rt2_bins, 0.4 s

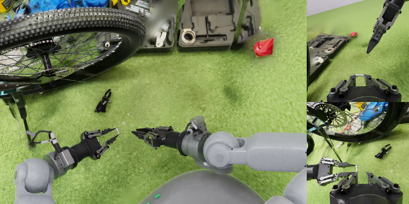R 387 -88 234, 70 45 -55, 2 -79 -62, 20. L 431 -38 202, 0 -86 -50, -97 13 -22, 19. Camera 159 18 1390, 23 -17 -96, -60 -80 0

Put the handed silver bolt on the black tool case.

0 144 144 114 131 125 131 201 128 128 128 128 128 128 231
